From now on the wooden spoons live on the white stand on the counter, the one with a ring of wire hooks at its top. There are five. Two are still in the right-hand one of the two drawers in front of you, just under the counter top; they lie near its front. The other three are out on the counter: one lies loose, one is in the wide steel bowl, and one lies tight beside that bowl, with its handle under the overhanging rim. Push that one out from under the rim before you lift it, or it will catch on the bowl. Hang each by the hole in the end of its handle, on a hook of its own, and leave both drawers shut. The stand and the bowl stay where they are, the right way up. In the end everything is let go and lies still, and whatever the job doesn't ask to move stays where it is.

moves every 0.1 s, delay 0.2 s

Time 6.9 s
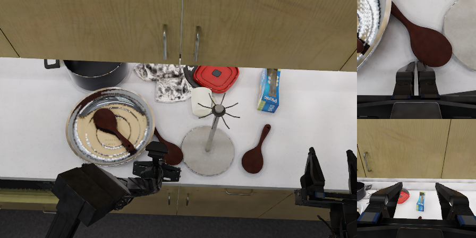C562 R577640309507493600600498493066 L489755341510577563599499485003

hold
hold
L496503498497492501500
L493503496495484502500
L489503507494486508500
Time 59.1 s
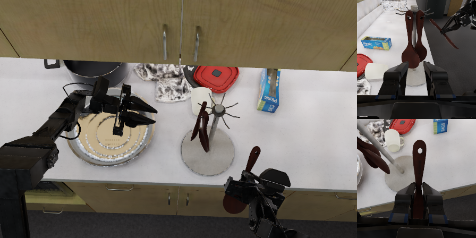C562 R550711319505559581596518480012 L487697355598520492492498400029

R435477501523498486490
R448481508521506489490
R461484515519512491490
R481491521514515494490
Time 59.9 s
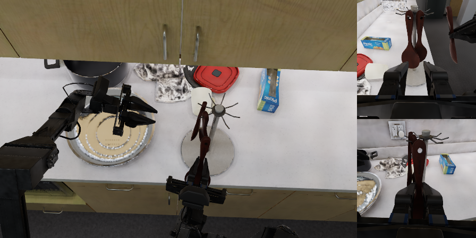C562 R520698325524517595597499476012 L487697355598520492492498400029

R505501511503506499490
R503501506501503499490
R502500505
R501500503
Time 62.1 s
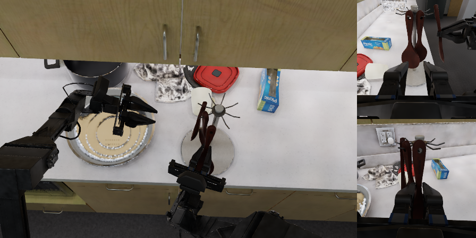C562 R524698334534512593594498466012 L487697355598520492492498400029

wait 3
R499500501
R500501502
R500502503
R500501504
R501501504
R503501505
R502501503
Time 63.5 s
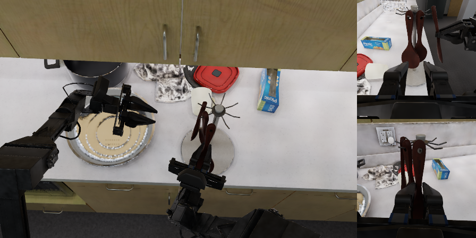C562 R524699335534512593594498466012 L487697355598520492492498400029

R504502507
R506502509505501499490
R505501510508500498490
R504501509509500497490
R503501508508500497490
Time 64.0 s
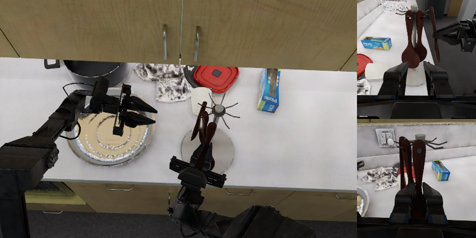C562 R525700338534509593594499466012 L487697355598520492492498400029

R503500507506501498490
R503500507507501498490
R504500507507500498490
R504500506507500498490
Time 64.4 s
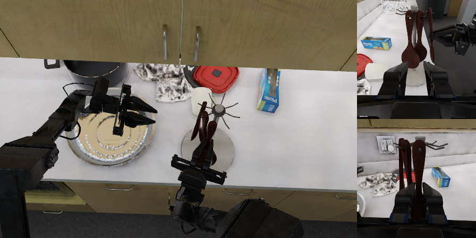C562 R526701340535500594594498465012 L487697355598520492492498400029

R503500504504500499490
R501498501
hold
hold
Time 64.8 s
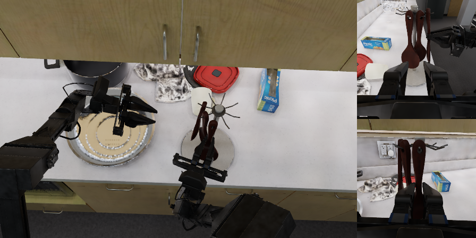C562 R527701342534493594594498465012 L487697355598520492492498400029

hold
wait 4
R500499500500500500514
hold
hold
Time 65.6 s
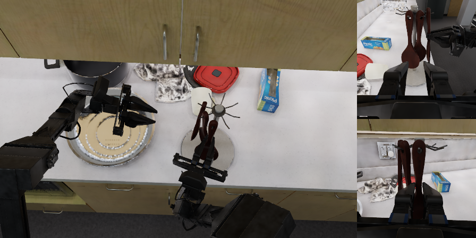C562 R527701342535493594594498465012 L487697355598520492492498400029

R501500500500501500493
R500500500500500500505
R500499500500500500507
R500500500500500500507
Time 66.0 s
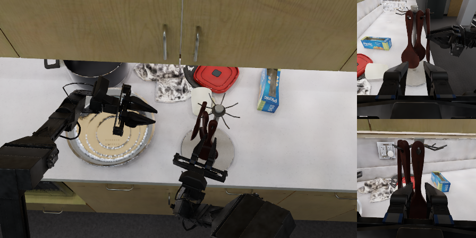C562 R527701342535493593594499465022 L487697355598520492492498400029

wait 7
R499499497
R498499493
R496503477498498498500
R494508461496495496500
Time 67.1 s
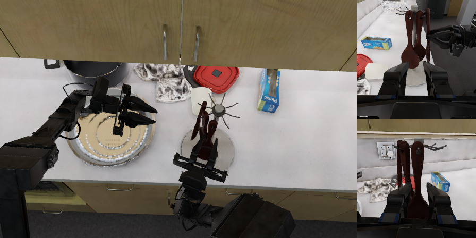C562 R527701342535493593594499465028 L487697355598520492492498400029

R503521455489488492500
R515532457484483489500
R531544467479483489500
R538550474476484490500
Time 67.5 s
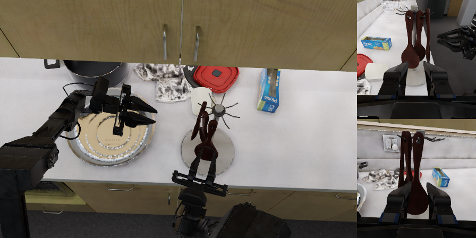C562 R526706331526498597596491474028 L487697355598520492492498400029

R544556477472488493500
R549561476469491495500
R550566475467495499500
R550569474467499501500
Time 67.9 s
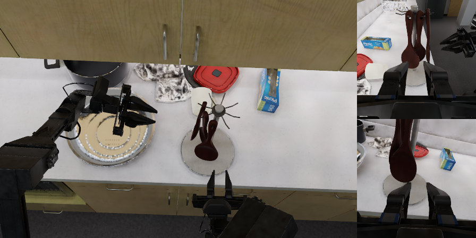C562 R537722322509524597598480496028 L487697355598520492492498400029

R546570476469503503500
R542571477471505505500
R535569482476506506500
R527565489481506507500
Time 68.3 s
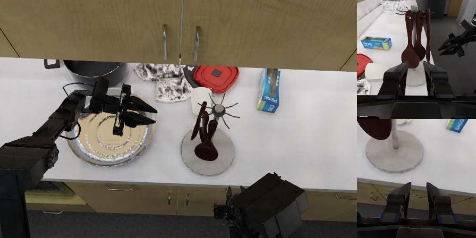C562 R552744316506556582599485503028 L487697355598520492492498400029

R517557495486504506500
R511551497490503505500
R507541498493502504500
R505534498495501503500
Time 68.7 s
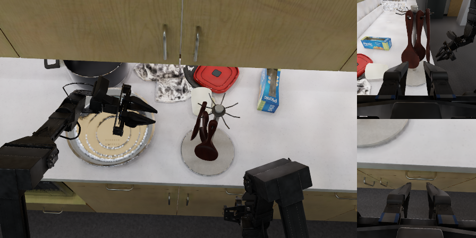C562 R560765314505572569600495499028 L487697355598520492492498400029

R504524498497501502500
R504518496
R503512494
R503508494
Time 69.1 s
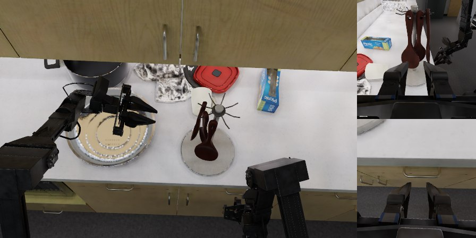C562 R561775315502574567600499498028 L487697355598520492492498400029

R503505494
R503504494
R503504493
R503504493
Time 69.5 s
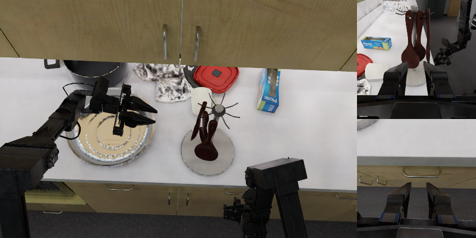C562 R561776316502574567600500498028 L487697355598520492492498400029

R503503494
R502502496
R501501497
R501501497
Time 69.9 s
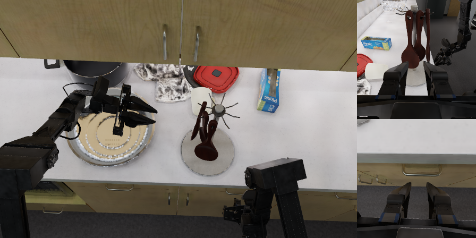C562 R561777315502575566600499498028 L487697355598520492492498400029

R501500498
R501500498
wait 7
R501503512
R503508522502499500500
R503506521
R502507522
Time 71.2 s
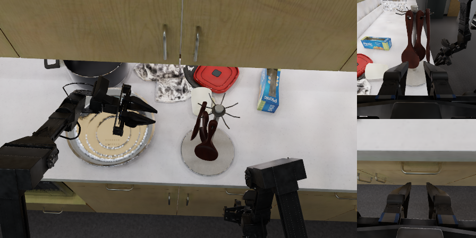C562 R562778315502576565600499497028 L487697355598520492492498400029

R501508523502500500500
R500508524
R501505518502499500500
R500506512
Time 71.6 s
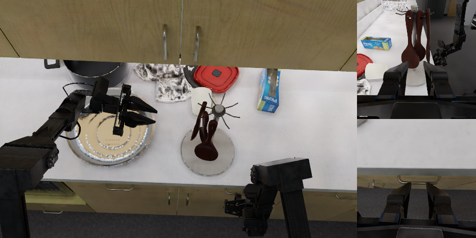C562 R563780321502574567600499497028 L487697355598520492492498400029

R500508509
R498507508
R498506508500500500500
R499507508
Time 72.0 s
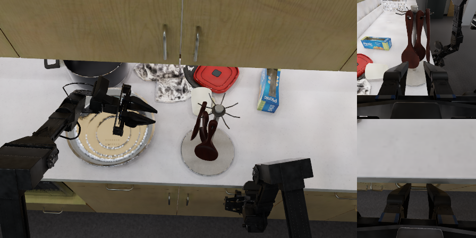C562 R563783324502574567600499497028 L487697355598520492492498400029

R499508508
R499508507496499500500
R499509506492499500500
R499507505492500500500
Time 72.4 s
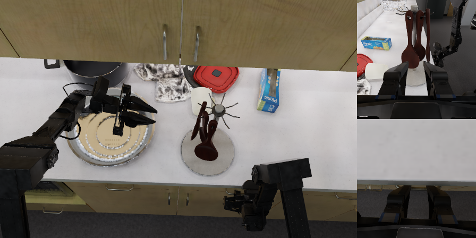C562 R563785324502575566600500497028 L487697355598520492492498400029

R500504503495500500500
R499502501
R500502501
R499502501
